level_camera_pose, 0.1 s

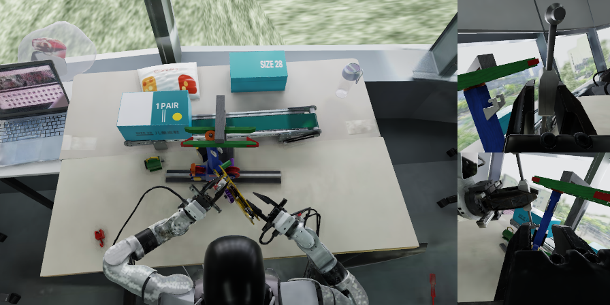R 51 833 275, -78 -15 60, 61 -31 73, 21. L -25 805 315, 70 -41 58, 71 32 -63, 15. Camera 1063, -1 90 45, 100 2 0
R513708319422485560561469573021 L494701329570459558571532437015

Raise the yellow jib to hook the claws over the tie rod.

R513712316426480564567476570022 L493700330575465557566550444000
